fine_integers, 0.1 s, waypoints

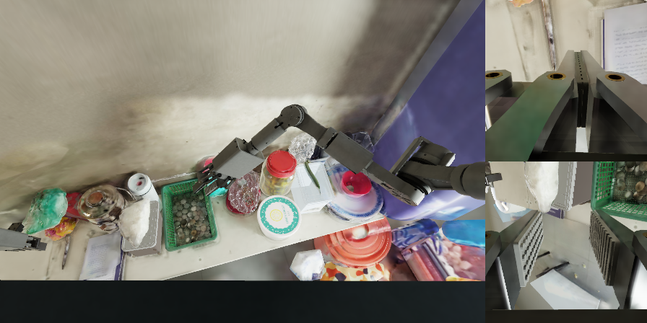R 381 112 355, -19 68 -71, 19 -68 -71, 34. L 267 649 174, 16 -4 -99, 8 -100 6, 0. Base. Head 0 54. Camera 61 1 943, 58 0 -82, 0 -100 1
38137,11250,35458,-23384,-3190,1276,3433,26726,64875,17372,30794,1255,2378,0,0,0,0,-6,9476

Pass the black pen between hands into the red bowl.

38191,11244,35525,-23373,-3153,1264,3580,26552,64870,16979,30791,1247,2393,4000,0,-1,0,-2,9461
